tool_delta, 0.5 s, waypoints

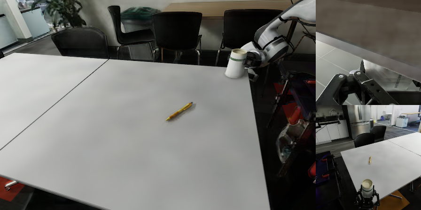R 325 356 755, -72 -31 -62, 66 -2 -75, 68. Camera 427, -4 61 79, 100 7 0

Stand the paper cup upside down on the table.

R500496500502500498520
